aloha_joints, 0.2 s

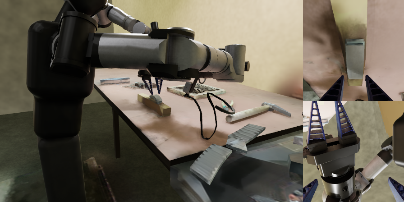R joints 99 -159 -105 -56 -178 98 0, 365 -96 200, -39 90 -18, -91 -36 19, 103. L joints 51 170 68 -97 143 45 -47, 361 -37 76, -2 -37 -93, 100 -5 0, 33. Camera -108 -840 328, 47 83 -30, 87 -49 0
[0.890, 2.958, 1.189, -1.700, 2.495, 0.790, -0.820, 0.32, 1.720, -2.772, -1.838, -0.979, -3.098, 1.711, -0.008, 0.99]

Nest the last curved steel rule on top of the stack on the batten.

[0.853, 2.934, 1.211, -1.683, 2.520, 0.849, -0.821, 0.33, 1.720, -2.772, -1.838, -0.979, -3.098, 1.711, -0.008, 1.00]
